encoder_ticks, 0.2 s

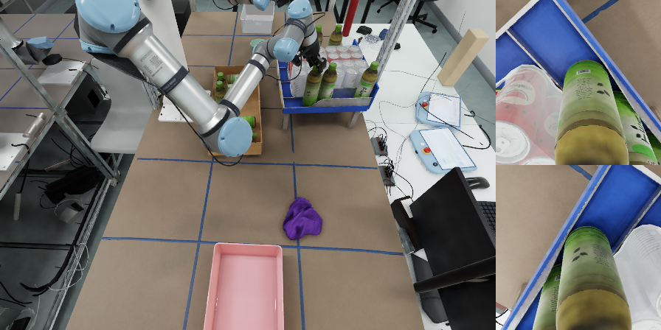R joints 56 -44 96 -84 118 205, 664 -134 351, 37 26 -89, -57 82 0, 55. L joints -59 -129 -102 -100 -120 -205, 643 196 351, 37 -27 -89, 57 82 -1, 57. Camera 436 -1129 1015, -5 58 -81, 100 5 -3
2688,1550,3145,1094,3392,4385,55,1379,577,882,913,685,-285,57

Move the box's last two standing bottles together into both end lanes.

2693,1541,3185,1061,3397,4382,56,1373,587,843,944,680,-282,56
